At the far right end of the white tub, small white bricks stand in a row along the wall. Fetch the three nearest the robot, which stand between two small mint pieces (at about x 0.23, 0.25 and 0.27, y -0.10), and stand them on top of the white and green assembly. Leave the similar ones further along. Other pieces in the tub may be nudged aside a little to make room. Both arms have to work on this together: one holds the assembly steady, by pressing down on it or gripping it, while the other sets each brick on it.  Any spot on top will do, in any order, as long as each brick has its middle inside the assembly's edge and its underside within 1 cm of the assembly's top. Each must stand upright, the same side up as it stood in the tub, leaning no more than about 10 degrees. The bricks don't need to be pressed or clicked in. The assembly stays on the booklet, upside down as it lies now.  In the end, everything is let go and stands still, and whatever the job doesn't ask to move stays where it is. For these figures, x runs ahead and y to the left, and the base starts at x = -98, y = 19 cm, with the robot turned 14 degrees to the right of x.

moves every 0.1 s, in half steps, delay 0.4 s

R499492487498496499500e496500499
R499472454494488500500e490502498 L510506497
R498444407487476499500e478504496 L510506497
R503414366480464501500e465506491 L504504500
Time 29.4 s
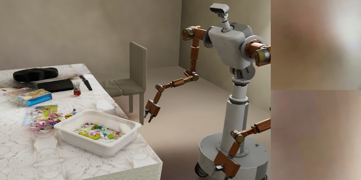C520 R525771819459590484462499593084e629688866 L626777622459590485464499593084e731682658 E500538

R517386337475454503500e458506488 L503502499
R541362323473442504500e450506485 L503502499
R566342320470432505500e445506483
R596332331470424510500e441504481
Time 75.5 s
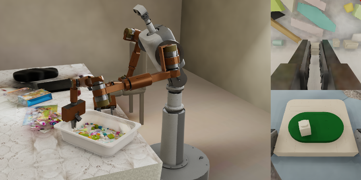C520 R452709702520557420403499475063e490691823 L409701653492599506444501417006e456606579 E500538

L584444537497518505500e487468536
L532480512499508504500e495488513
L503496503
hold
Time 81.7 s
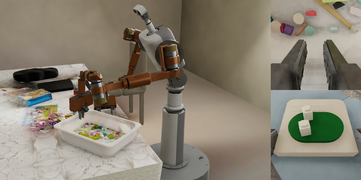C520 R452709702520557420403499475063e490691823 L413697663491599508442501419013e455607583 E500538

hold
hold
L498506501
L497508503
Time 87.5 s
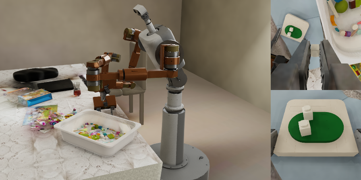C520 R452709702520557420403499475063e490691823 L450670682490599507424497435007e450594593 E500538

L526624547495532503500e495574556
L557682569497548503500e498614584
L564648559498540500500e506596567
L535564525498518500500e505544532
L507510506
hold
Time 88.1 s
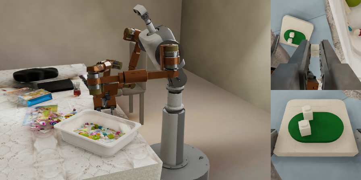C520 R452709702520557420403499475063e490691823 L452687688489599507415494448007e449601599 E500538

hold
hold
L500512500
L500522500
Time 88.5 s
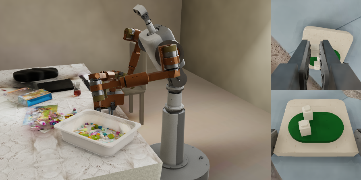C520 R452709702520557420403499475063e490691823 L460701693491599507409494460007e450613607 E500538

L500520502
L502516500
L500512500e507522496
L500512500e507522496
L502510500
L500506500
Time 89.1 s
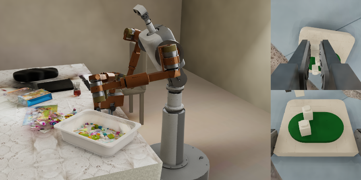C520 R452709702520557420403499475063e490691823 L459704694490599508409494460007e450614607 E500538

L500506500
L500506500
hold
Le503510497
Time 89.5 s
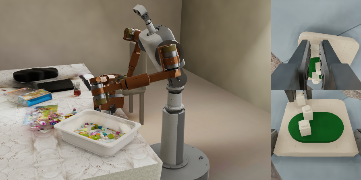C520 R452709702520557420403499475063e490691823 L459706693490599507409494460007e451617606 E500538

L500500500500500500507e503510497
L502500500500500500507
hold
hold
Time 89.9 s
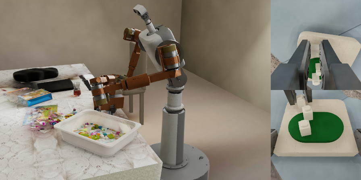C520 R452709702520557420403499475063e490691823 L459707694490599508409494460007e451618606 E500538

hold
hold
L500492500
L500484500
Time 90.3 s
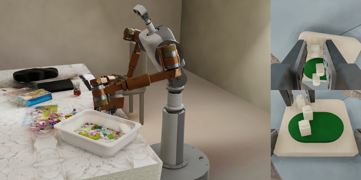C520 R452709702520557420403499475063e490691823 L459707694490599508409494460013e452619606 E500538

L500478502
L500474502
L500472500
L498480500e501504494
L498492500e503510495
hold
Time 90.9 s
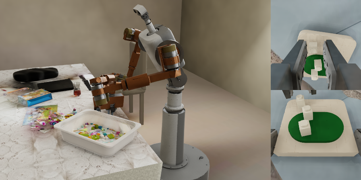C520 R452709702520557420403499475063e490691823 L459704693490599507409494460013e451618606 E500538

hold
hold
R502500500500500500521
R502500500500500500521
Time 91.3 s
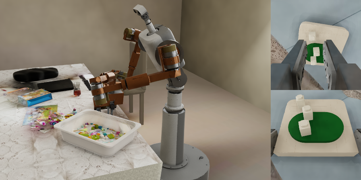C520 R452709702520557420403499475063e490691823 L458700694490599508409494459013e451617606 E500538

R500500500500500500506
hold
hold
hold
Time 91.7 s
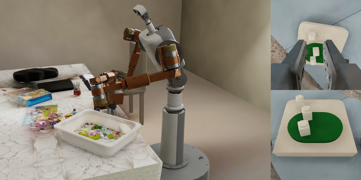C520 R452709702520557420403499475081e490691823 L458700694490599508409494459013e451617606 E500538

R499490506 L500490502
R497482514 L500480502
R496480516 L502478500
R494478517 L500476500
R494478517 L500476500
R496478518 L498476500e501504496
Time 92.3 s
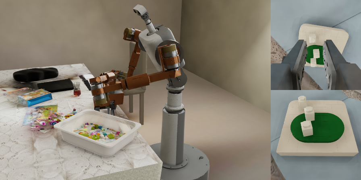C520 R453708703520557420403499475084e490691823 L459700693490599507409494459013e451616606 E500538

R496478516 L498476500e503506497
R494480515 L502480500
R498488508 L502488500
hold
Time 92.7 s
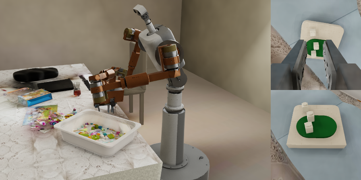C520 R452703707520557420403499475084e488690825 L458694693490599507409493459013e450614606 E500538

hold
hold
hold
hold
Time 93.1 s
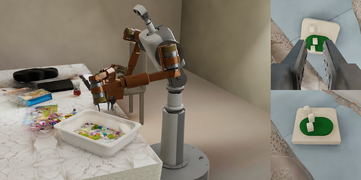C520 R451700709520557420403499475084e487690826 L459691693490599507409494459013e450614605 E500538

hold
hold
hold
hold
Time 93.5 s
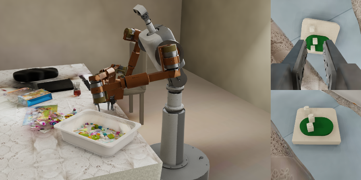C520 R451700709520557420403499475084e487690826 L459691693490599507409494459013e450614605 E500538

hold
hold
hold
hold
